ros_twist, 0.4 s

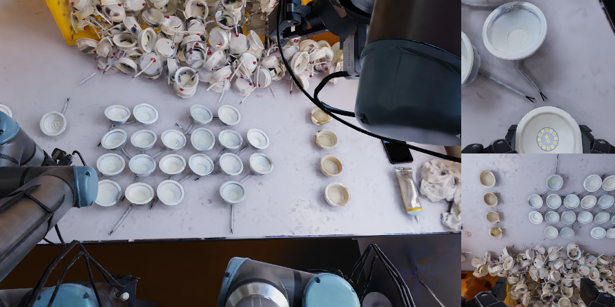R 350 -160 527, 45 1 -89, 0 100 1, 87. L 315 375 27, 0 0 -100, -90 43 0, 73. Camera 1 3 861, 44 -10 -89, -5 -100 8

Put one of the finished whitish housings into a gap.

right_twist: {linear: {x: 0.000, y: 0.000, z: 0.000}, angular: {x: 0.00, y: 0.00, z: 0.00}}
right_gripper: {position: 0.087}
left_twist: {linear: {x: -0.006, y: -0.099, z: 0.121}, angular: {x: 0.00, y: 0.00, z: -0.06}}
left_gripper: {position: 0.032}
